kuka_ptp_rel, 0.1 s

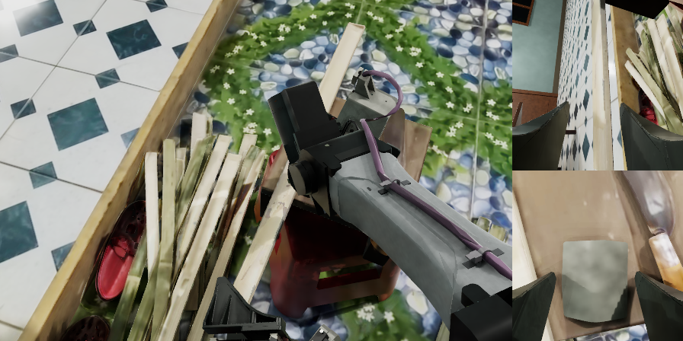R joints 14 107 79 -32 39 47, 438 -162 14, 52 -51 -68, -68 -73 1, 78. L joints -55 103 9 83 -43 64, 283 24 -7, 97 -20 -14, -20 -29 -94, 49. Camera 106 16 602, 52 -7 -85, -13 -99 0

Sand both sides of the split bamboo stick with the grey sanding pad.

R: PTP_REL {A1 0.00, A2 0.00, A3 0.00, A4 -0.02, A5 0.00, A6 0.07}
R: GRIP(78.5)
L: PTP_REL {A1 -0.31, A2 -0.20, A3 0.11, A4 -0.32, A5 -0.21, A6 -0.03}
L: GRIP(51.5)
